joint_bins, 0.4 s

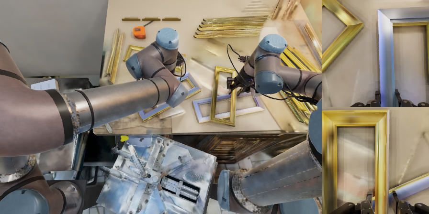R joints 75 -78 124 -133 -90 -180, 466 -370 24, -6 2 -100, -25 -97 0, 35. L joints 39 -59 95 -126 -90 -171, 499 -27 33, 0 0 -100, -87 -50 0, 24. Camera 82 5 750, 39 -1 -92, -1 -100 1

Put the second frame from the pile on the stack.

128 124 127 132 128 129 1 128 125 127 132 128 128 136
